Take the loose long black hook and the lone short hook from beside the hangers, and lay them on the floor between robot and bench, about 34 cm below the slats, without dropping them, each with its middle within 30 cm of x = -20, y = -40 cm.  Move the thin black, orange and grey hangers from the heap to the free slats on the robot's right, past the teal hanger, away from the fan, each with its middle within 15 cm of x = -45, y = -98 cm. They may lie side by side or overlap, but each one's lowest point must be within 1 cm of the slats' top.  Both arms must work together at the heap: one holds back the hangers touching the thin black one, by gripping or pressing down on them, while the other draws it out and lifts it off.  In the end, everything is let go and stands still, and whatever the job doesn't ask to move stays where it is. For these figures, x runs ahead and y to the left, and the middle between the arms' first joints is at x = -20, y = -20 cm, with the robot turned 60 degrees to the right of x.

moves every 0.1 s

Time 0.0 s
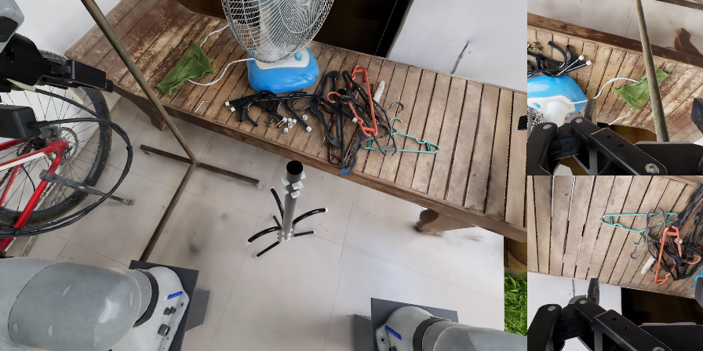C566 R606586309507588546401500515087e569540163 L414582336507586550401500514087e406541185

L512507503500503505500
L523515506500505511500
L531520509501505513500
L528519510501505513500
L526517509500506512500
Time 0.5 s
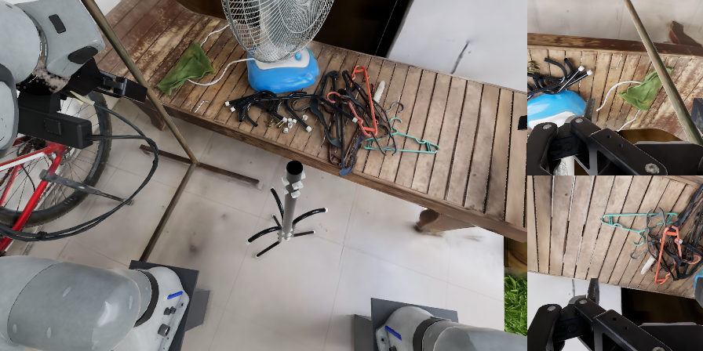C566 R606586309507588546401500515087e569540163 L426590339496586550405481524087e408537189

L528517509500505512500
L528517510500505512500
L527517510501505512500
L527517511500505511500
L527517511500505511500
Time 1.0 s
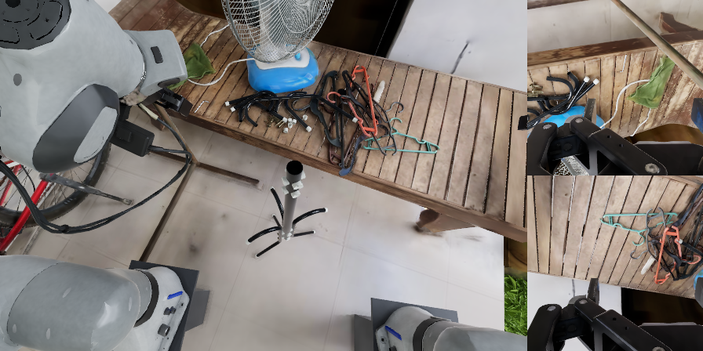C566 R606586309507588546401500515087e569540163 L441599343483584551414462534087e414528199

L527517512500505511500
L526517513500505511500
L526517513500505510485
L526516514499505510485
L526517513499506510488
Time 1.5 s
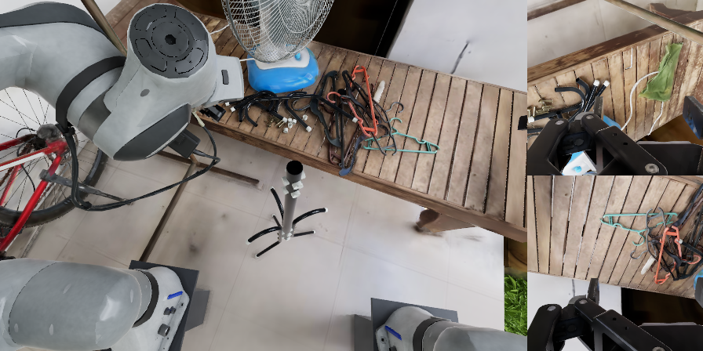C566 R606586309507588546401500515087e569540163 L454608349473581552427447543074e424520213

L526517514499505510500
L527517514500505509489
L527517515500505509489
L526517515499505509491
L526517515499504509500
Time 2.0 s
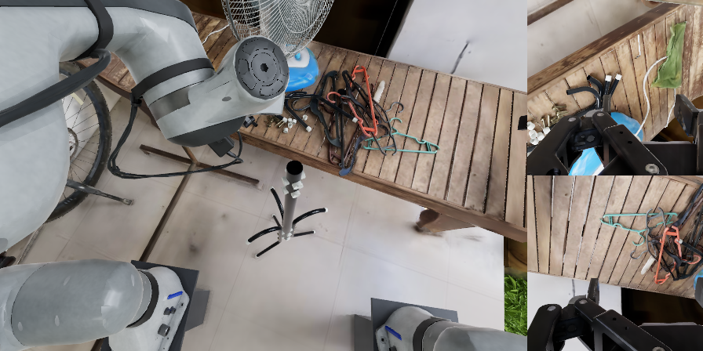C566 R606586309507588546401500515087e569540163 L468618355465577554442437551061e432516232

L526517516498504509488
L526518516498505509488
L526518517498505508489
L526518517499504507500
L526517517499504507489
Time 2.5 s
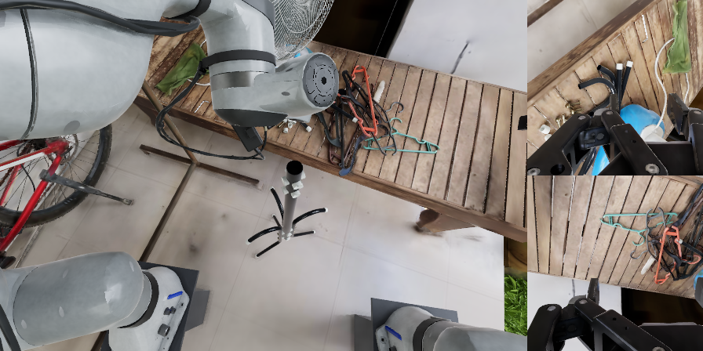C566 R606586309507588546401500515087e569540163 L481627362459573554457432559048e432516261

L526517518498505507489
L525517518498505507491
L525517517498504507500
L525517518498504507492
L526517519498504507492
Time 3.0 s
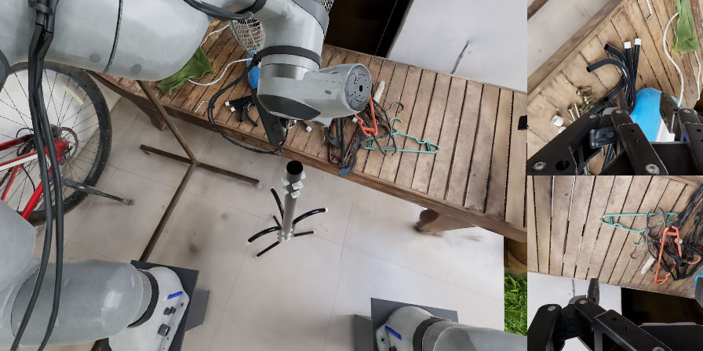C566 R606586309507588546401500515087e569540163 L494637371455570555471430565033e432527290

L524517520497504506494
L524517519497504506500
L524516520497504505500
L524517520497504505500
L524517520496503505500
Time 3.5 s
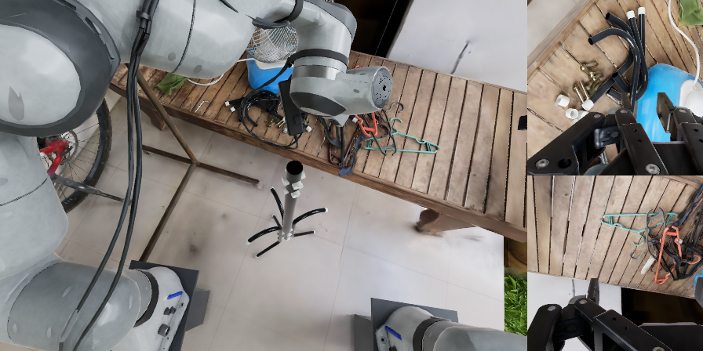C566 R606586309507588546401500515087e569540163 L506646380452569554483432571029e441541303

L523517521496503505500
L524517522496503505500
L523517521496503505500
L523517522496503504500
L523516522496503504500
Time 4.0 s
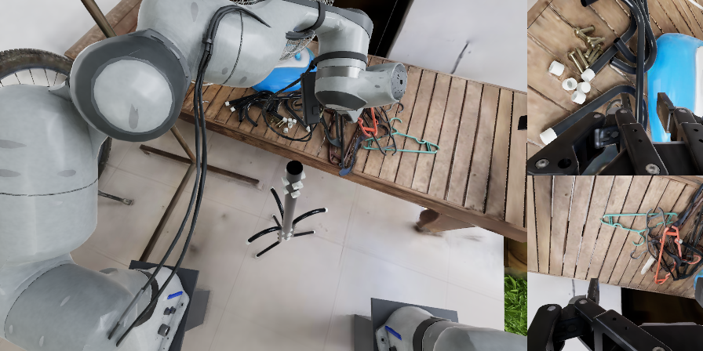C566 R606586309507588546401500515087e569540163 L517656390450569552492437577029e453557309

L513509514498502503500
L512508512498501502500
L512507512498502502500
L514510516497501502500
L509509509
